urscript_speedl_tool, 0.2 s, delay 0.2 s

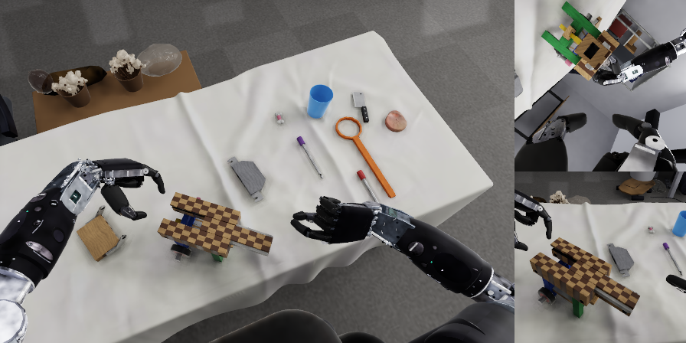R 79 601 199, -97 11 22, -22 -76 -61, 28, tips 28 16 144, 16 66 141, 2 26 75, -14 30 76, -32 34 79. L -216 651 256, 55 77 -32, 50 1 87, 51, tips -16 11 142, -6 85 138, 6 33 70, 22 35 69, 39 39 69. Camera 764, 1 89 45, 100 -1 0

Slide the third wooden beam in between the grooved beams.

speedl(in_tool([0.122, 0.074, 0.134, 0.30, -0.29, -1.07]), a=5) # right
rq_move(229) # right
set_thumb([-0.001, 0.020, -0.006]) # right
set_index([-0.001, -0.016, -0.005]) # right
set_middle([0.000, 0.000, 0.000]) # right
set_ring([0.000, 0.000, 0.000]) # right
set_little([0.000, 0.000, 0.000]) # right
speedl(in_tool([0.000, 0.000, 0.000, 0.00, 0.00, 0.00]), a=5) # left
rq_move(115) # left
set_thumb([0.000, 0.000, 0.000]) # left
set_index([0.000, 0.000, 0.000]) # left
set_middle([0.000, 0.000, 0.000]) # left
set_ring([0.000, 0.000, 0.000]) # left
set_little([0.000, 0.000, 0.000]) # left
